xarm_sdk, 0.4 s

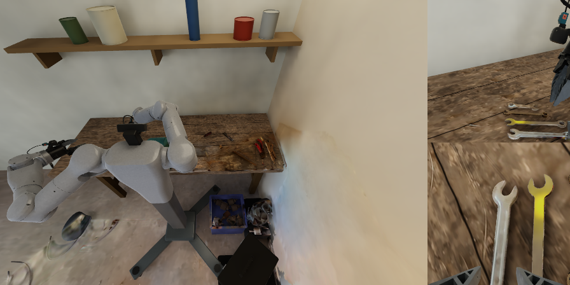R 408 278 76, -2 54 -84, 85 -42 -30, 20. L 248 505 215, 84 -47 -26, -48 -88 3, 83. Camera -399 -332 942, 65 0 -76, -1 -100 -2
right.set_servo_cartesian([407.6, 277.8, 76.1, -160.4, -26.9, 54.5])
right.set_gripper_position(206)
left.set_servo_cartesian([248.0, 505.0, 215.5, 173.1, -75.1, -22.1])
left.set_gripper_position(850)

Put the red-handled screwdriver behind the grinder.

right.set_servo_cartesian([434.4, 174.5, 118.0, -169.5, -25.9, 70.9])
right.set_gripper_position(204)
